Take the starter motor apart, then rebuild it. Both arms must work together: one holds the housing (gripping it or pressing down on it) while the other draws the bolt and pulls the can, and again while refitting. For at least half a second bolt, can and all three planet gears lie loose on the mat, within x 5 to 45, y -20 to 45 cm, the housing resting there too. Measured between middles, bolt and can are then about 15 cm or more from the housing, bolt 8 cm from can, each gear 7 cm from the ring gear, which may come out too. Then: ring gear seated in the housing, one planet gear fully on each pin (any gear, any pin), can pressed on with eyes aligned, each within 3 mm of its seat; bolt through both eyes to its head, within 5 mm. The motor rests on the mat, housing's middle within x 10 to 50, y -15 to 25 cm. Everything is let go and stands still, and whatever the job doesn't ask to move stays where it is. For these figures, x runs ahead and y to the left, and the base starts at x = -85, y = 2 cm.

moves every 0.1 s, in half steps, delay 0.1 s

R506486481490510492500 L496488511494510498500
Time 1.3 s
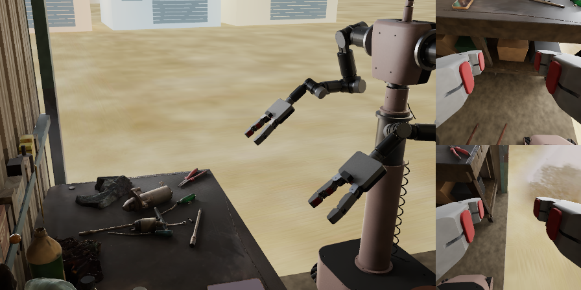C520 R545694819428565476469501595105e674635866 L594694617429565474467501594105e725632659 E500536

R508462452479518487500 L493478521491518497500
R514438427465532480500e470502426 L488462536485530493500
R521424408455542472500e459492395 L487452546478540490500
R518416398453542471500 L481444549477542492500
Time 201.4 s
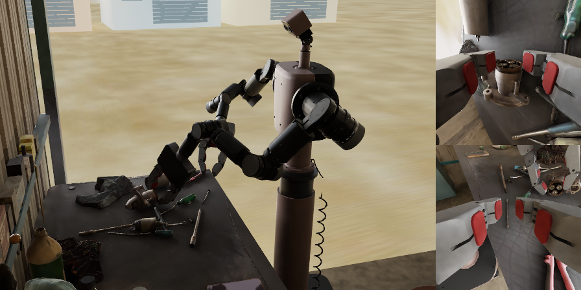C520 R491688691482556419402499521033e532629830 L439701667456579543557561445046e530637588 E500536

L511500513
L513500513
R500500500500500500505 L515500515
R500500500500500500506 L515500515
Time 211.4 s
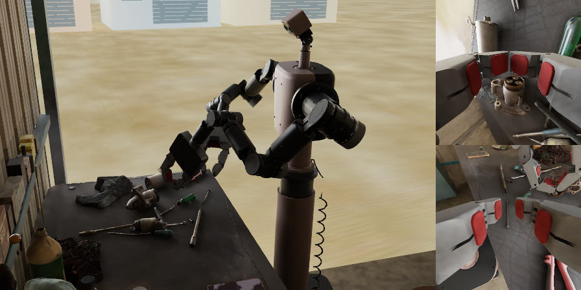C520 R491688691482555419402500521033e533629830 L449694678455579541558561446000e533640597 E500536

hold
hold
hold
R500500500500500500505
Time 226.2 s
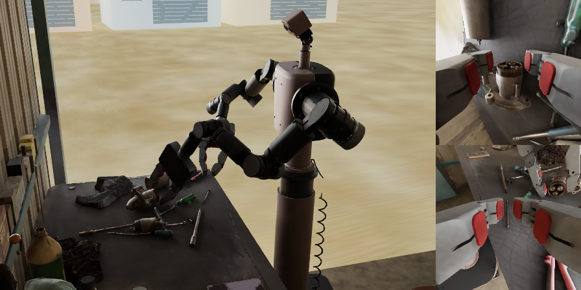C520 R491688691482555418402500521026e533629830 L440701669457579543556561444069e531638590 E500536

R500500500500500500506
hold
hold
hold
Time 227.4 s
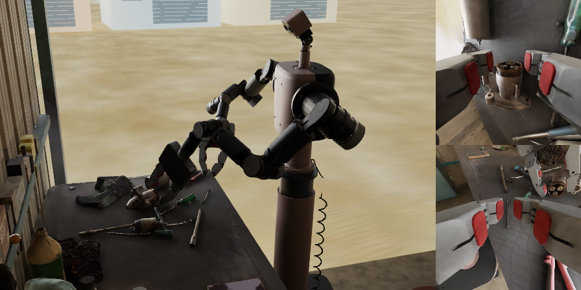C520 R491688691482555418402500521026e533629830 L440701669457579543556561444069e531638590 E500536

R500500500500500500506
R500500500500500500505
hold
hold
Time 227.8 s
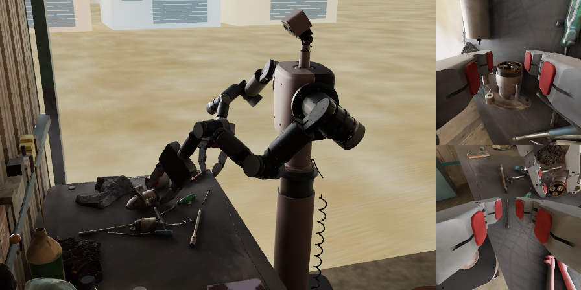C520 R491688691482555418402500521033e533629830 L440701669457579543556561444069e531638590 E500536

hold
hold
R500500500500500500505
R500500500500500500506
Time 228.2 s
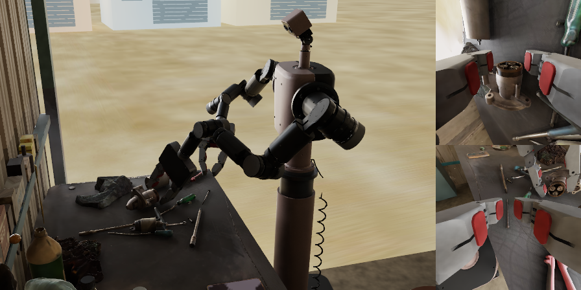C520 R491688691482555418402500521030e533629830 L440701669457579543556561444069e531638590 E500536

hold
hold
hold
hold
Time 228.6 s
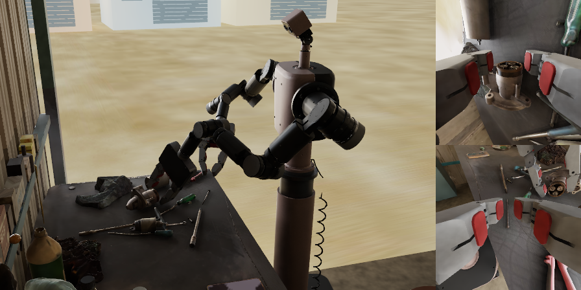C520 R491688691482555418402500521026e533629830 L440701669457579543556561444069e531638590 E500536

R500502500500500500506
R500502500500500500506
hold
hold
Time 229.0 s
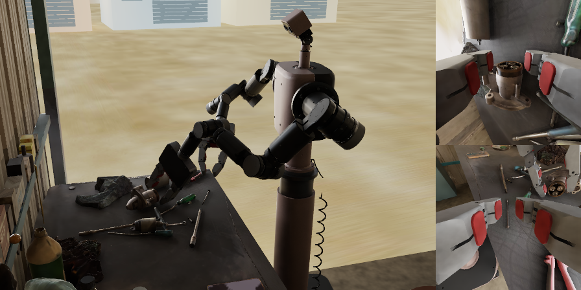C520 R491688691482555418402500521034e533629830 L440701669457579543556561444069e531638590 E500536

hold
hold
R500500500500500500506
R500500500500500500505
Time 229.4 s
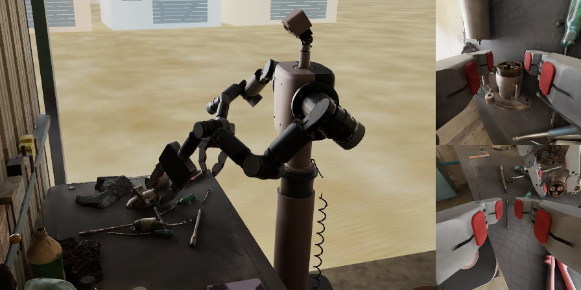C520 R491688691482555418402500521030e533629830 L440701669457579543556561444069e531638590 E500536

hold
hold
hold
hold
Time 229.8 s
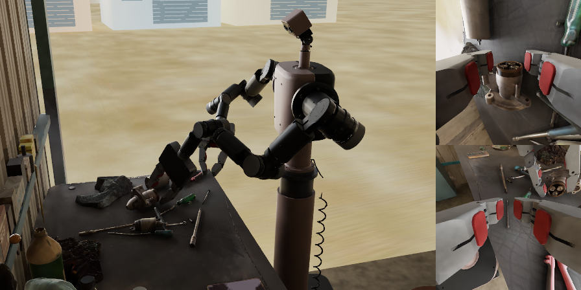C520 R491688691482555418402500521025e533629830 L440701669457579543556561444069e531638590 E500536

R500500500500500500507
R500500500500500500506
L498502500
L496502498
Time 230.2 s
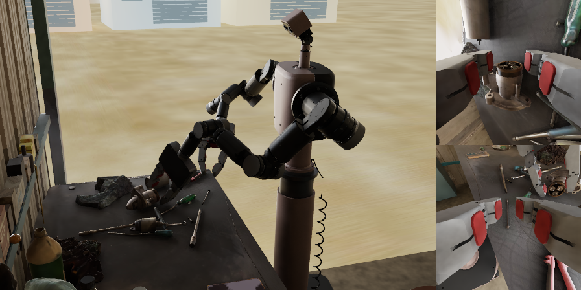C520 R491688691482555418402500521032e533629830 L440701669457579544556561444069e531638590 E500536

L496500498
L494502495
R500500500500500500506 L496504496500500500495
L496502496500500500495
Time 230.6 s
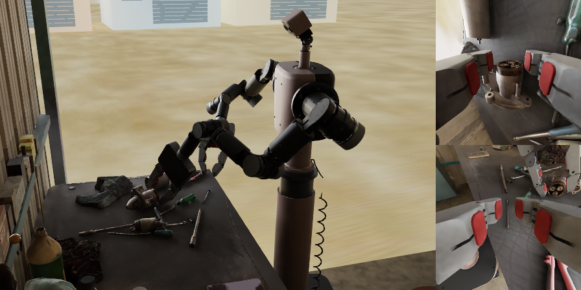C520 R491688691482555418402500521032e533629830 L439701668457579544556562444069e531638590 E500536

L498502498500500500492
L498502498500500500493
L498502500500500500505
hold
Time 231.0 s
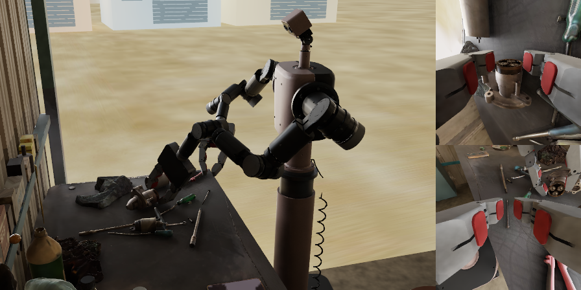C520 R491688691482555418402500521025e533629830 L439701668457579544556562444054e531638589 E500536

R500500500500500500507
hold
hold
hold
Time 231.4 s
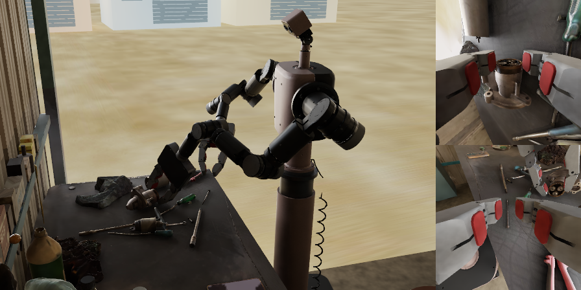C520 R491688691482555418402500521031e533629830 L439701667457579544556562444055e531638589 E500536

hold
hold
R500502500500500500506
hold
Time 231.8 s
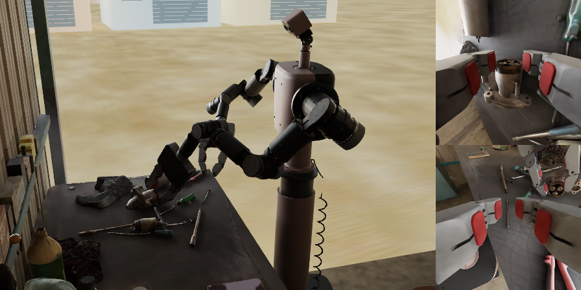C520 R491688691482555418402500521033e533629830 L439701667457579544556562444055e531638589 E500536

hold
hold
hold
R500500500500500500505
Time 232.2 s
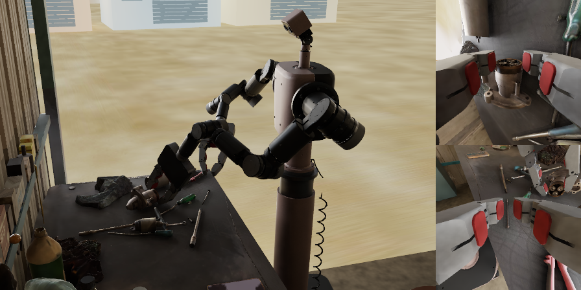C520 R491688691482555418402500521025e533629830 L439701667457579544556562444055e531638589 E500536

R500500500500500500506
hold
hold
hold
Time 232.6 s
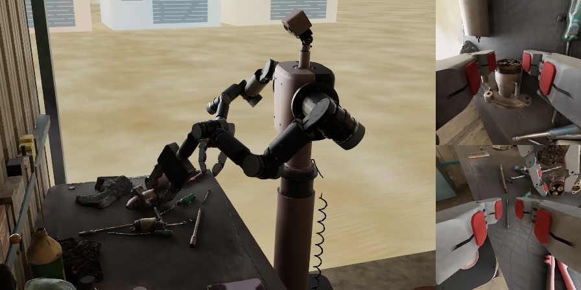C520 R491688691482555418402500521031e533629830 L439701667457579544556562444055e531638589 E500536

hold
hold
R500500500500500500507
R500500500500500500505
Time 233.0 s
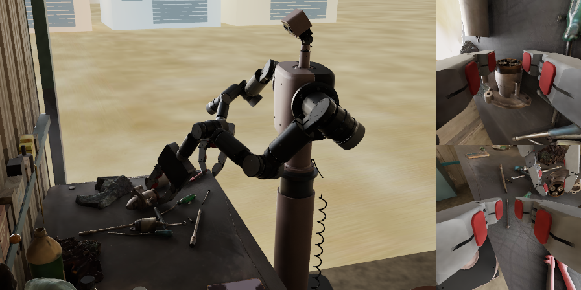C520 R491688691482555418402500521032e533629830 L439701667457579544556562444055e531638589 E500536

hold
hold
hold
hold
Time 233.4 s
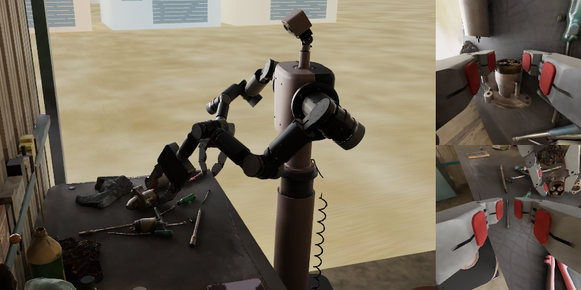C520 R491688691482555418402500521026e533629830 L439701667457579544556562444055e531638589 E500536

hold
R500500500500500500506
R500500500500500500505
hold
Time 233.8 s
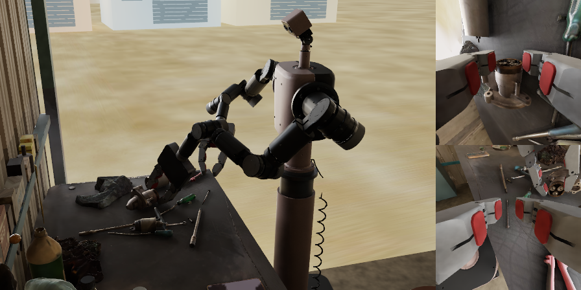C520 R491688691482555418402500521033e533629830 L439701667457579544556562444055e531638589 E500536

hold
hold
hold
R500502500500500500506
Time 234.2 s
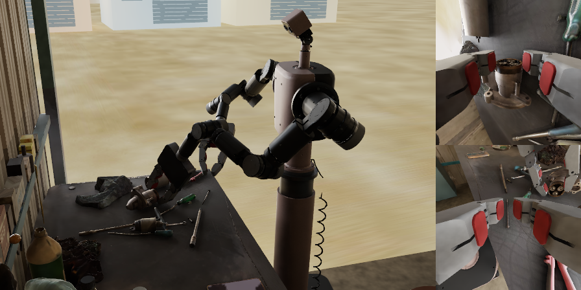C520 R491688691482555418402500521027e533629830 L439701667457579544556562444055e531638589 E500536

R500500500500500500505
hold
hold
hold
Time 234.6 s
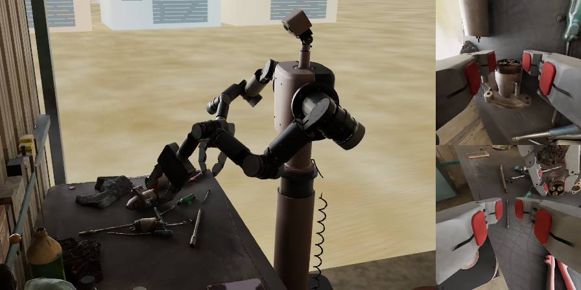C520 R491688691482555418402500521031e533629830 L439701667457579544556562444055e531638589 E500536

hold
R500500500500500500506
R500502500500500500506 L500500500500500500495
L500500500500500500495
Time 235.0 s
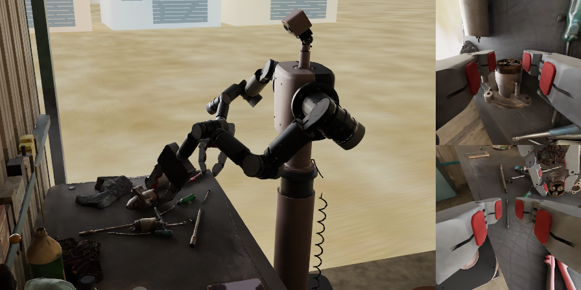C520 R491688691482555418402500521033e533629830 L439701667457579544556562444053e531638589 E500536

L502500500500500500509
hold
hold
R500500500500500500505
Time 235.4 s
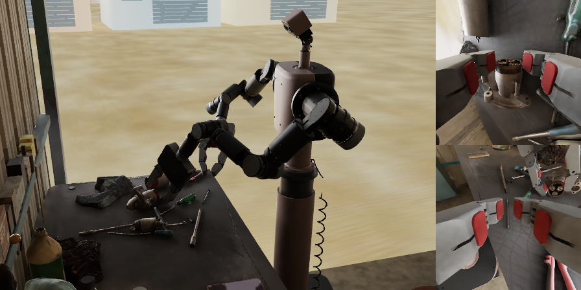C520 R491688691482555418402500521026e533629830 L439701667457579544556561444050e531638589 E500536

R500500500500500500506
hold
hold
hold
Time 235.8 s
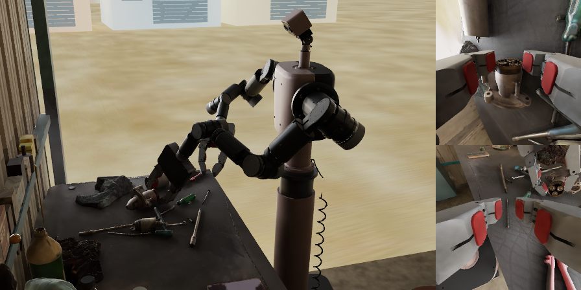C520 R491688691482555418402500521032e533629830 L439701667457579544556561444050e531638589 E500536

hold
L504500502
R500500500500500500505 L505500506
R500500500500500500506 L507500509
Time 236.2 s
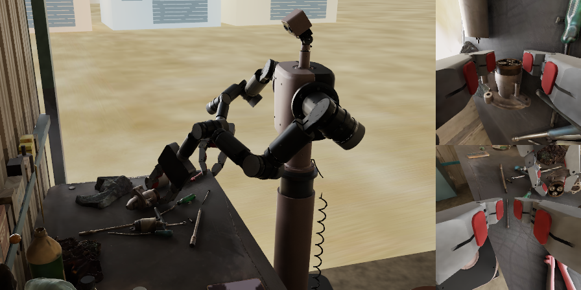C520 R491688691482555418402500521029e533629830 L439701668457579544556561444050e531638590 E500536

L509502509
L509502509
L509500509
L506500505
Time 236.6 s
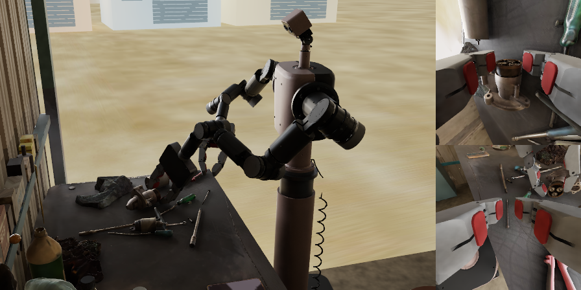C520 R491688691482555418402500521028e533629830 L440702669456579543556562444050e532639590 E500536

hold
hold
R500500500500500500506
hold
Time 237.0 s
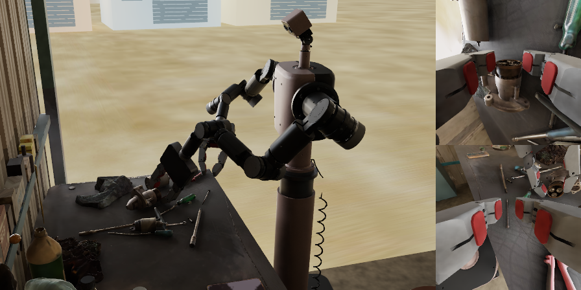C520 R491688691482555418402500521033e533629830 L441701669456579543556562444050e532640590 E500536

hold
hold
hold
R500500500500500500506
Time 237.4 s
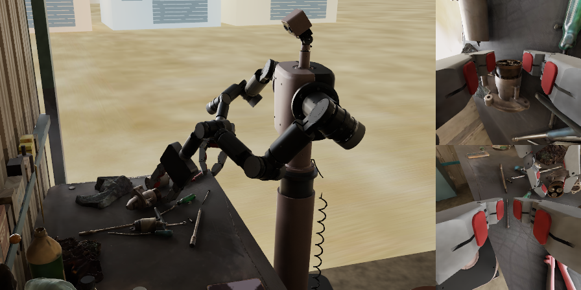C520 R491688691482555418402500521026e533629830 L441701669456579543556562444050e532640590 E500536

R500500500500500500506
hold
hold
hold
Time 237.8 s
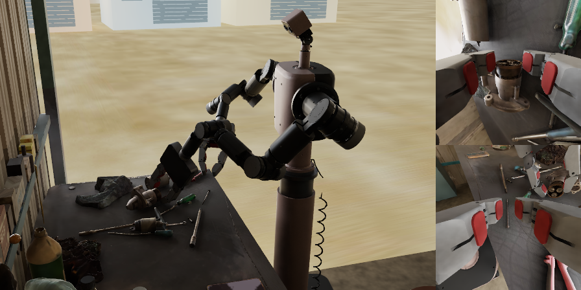C520 R491688691482555418402500521028e533629830 L441701669456579543556562444050e532640590 E500536

hold
R500500500500500500506
R500500500500500500506
hold
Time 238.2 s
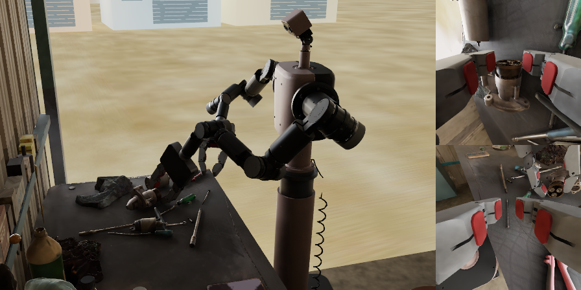C520 R491688691482555418402500521034e533629830 L441701669456579543556562444050e532640590 E500536

hold
hold
hold
R500502500500500500506
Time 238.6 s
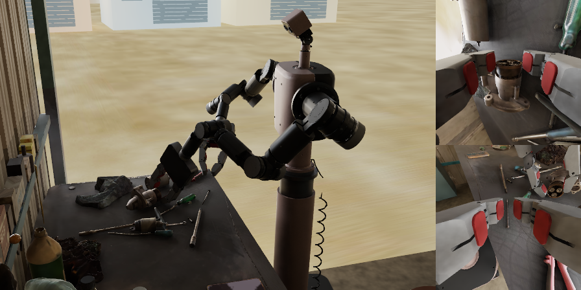C520 R491688691482555418402500521027e533629830 L441701669456579543556562444050e532640590 E500536

R500502500500500500506
hold
hold
hold
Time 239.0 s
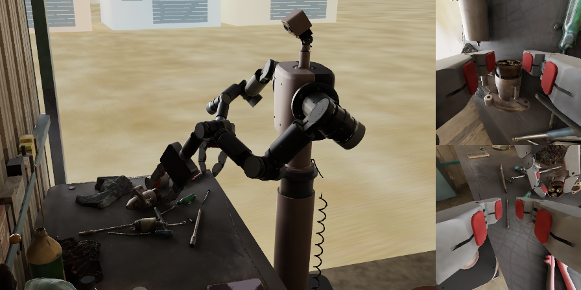C520 R491688691482555418402500521031e533629830 L441701669456579543556562444050e532640590 E500536

hold
hold
R500500500500500500507
hold
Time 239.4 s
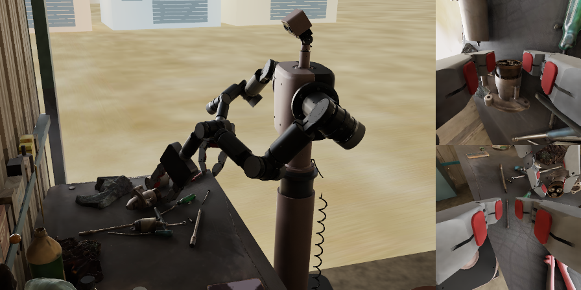C520 R491688691482555418402500521031e533629830 L441701669456579543556562444050e532640590 E500536

hold
hold
hold
hold
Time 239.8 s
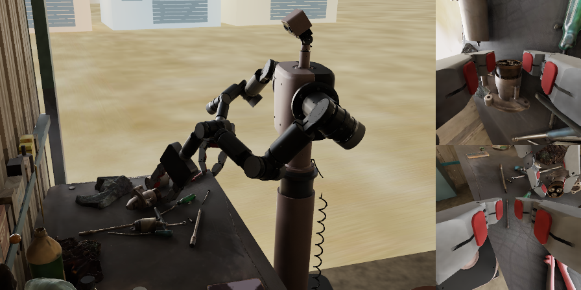C520 R491688691482555418402500521028e533629830 L441701669456579543556562444050e532640590 E500536

hold
R500500500500500500506
R500500500500500500505
hold
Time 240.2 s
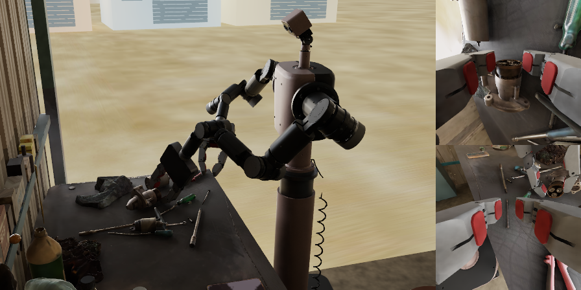C520 R491688691482555418402500521033e533629830 L441701669456579543556562444050e532640590 E500536

hold
hold
hold
R500500500500500500505
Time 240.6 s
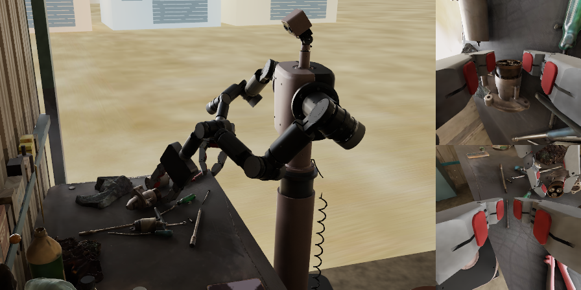C520 R491688691482555418402500521025e533629830 L441701669456579543556562444050e532640590 E500536

R500500500500500500506
hold
hold
hold
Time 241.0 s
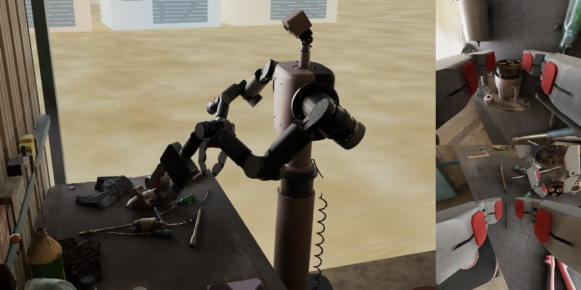C520 R491688691482555418402500521031e533629830 L441701669456579543556562444050e532640590 E500536

hold
R502500500500500500505
R500500500500500500507
hold
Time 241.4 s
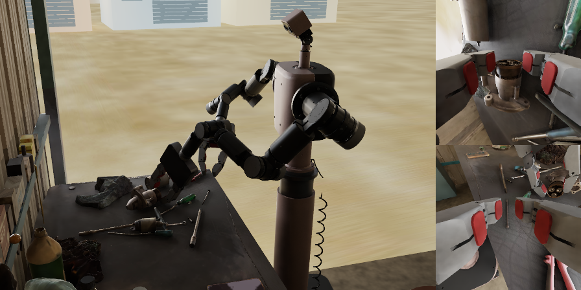C520 R491688691482555418402500521032e533629830 L441701669456579543556562444050e532640590 E500536

hold
hold
hold
hold
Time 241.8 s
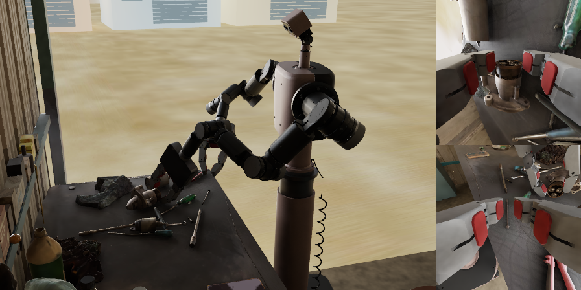C520 R491688691482555418402500521027e533629830 L441701669456579543556562444050e532640590 E500536

R500502500500500500506
R500502500500500500506
hold
hold
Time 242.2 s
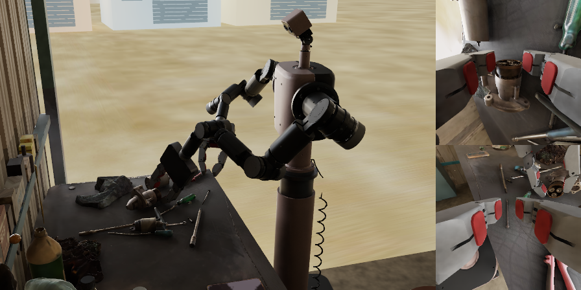C520 R491688691482555418402500521033e533629830 L441701669456579543556562444050e532640590 E500536

hold
hold
R500500500500500500506
R500500500500500500505
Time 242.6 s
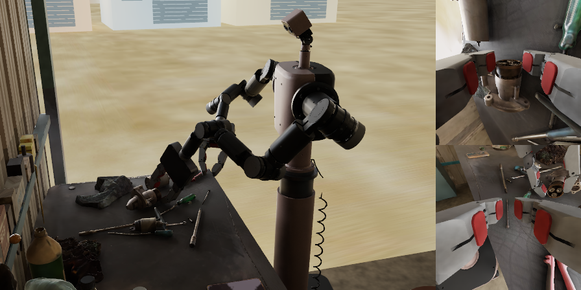C520 R491688691482555418402500521031e533629830 L441701669456579543556562444050e532640590 E500536

hold
hold
hold
hold
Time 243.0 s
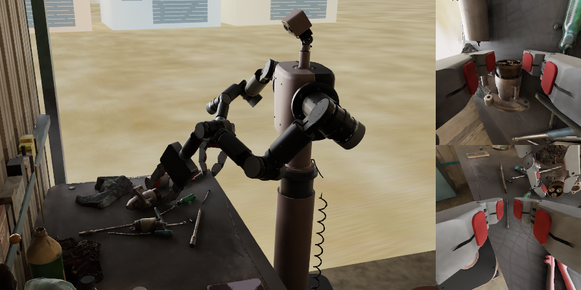C520 R491688691482555418402500521025e533629830 L441701669456579543556562444050e532640590 E500536

R500500500500500500506
R500500500500500500506
hold
hold
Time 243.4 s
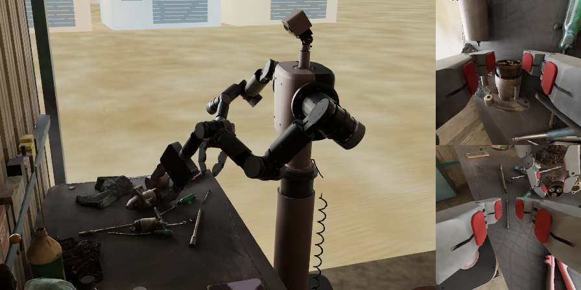C520 R491688691482555418402500521032e533629830 L441701669456579543556562444050e532640590 E500536

hold
hold
R500500500500500500506
hold
